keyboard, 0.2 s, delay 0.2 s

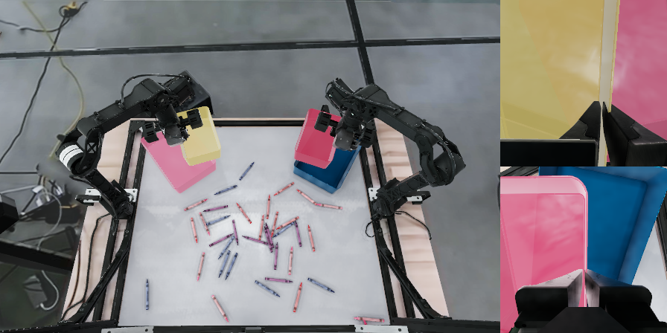R 298 875 504, -7 100 3, 93 8 -35, 2. L -241 871 516, 8 100 2, -95 8 -31, 2. Camera 1036, 0 91 42, 100 0 0

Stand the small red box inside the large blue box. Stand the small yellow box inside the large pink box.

R> d5 f42 s2 e3 x2 L> a23 f29 s11 q7 x2
